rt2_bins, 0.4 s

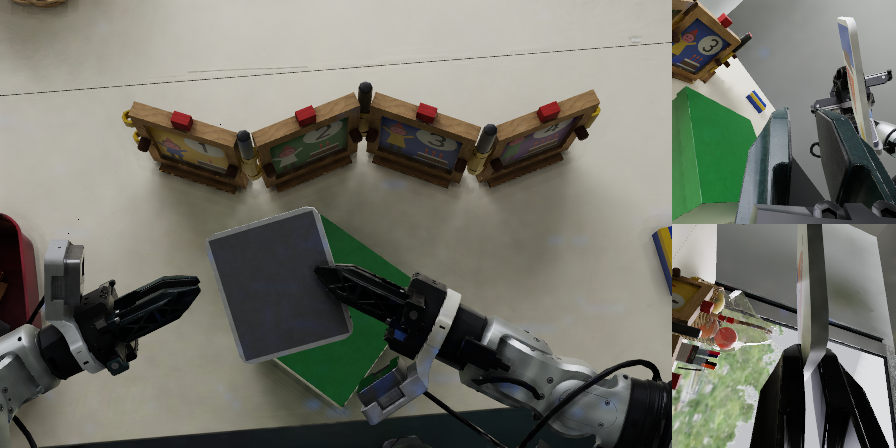R 248 11 239, 48 88 6, -36 13 92, 4. L 254 135 184, 37 -92 12, -60 -14 79, 16. Camera 85 14 946, 28 -2 -96, -6 -100 0

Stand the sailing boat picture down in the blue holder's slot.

0 115 108 137 159 171 104 255 134 144 131 170 99 158 204
